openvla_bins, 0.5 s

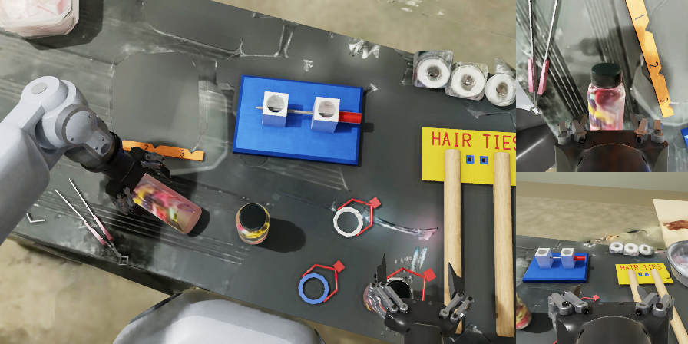R 225 127 893, 13 -64 75, 99 13 -6, 90. L -177 44 1120, 36 42 83, 52 -83 19, 70. Camera 1134, 0 -22 -98

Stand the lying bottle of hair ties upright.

128 128 128 128 128 128 255 130 130 135 128 128 129 87
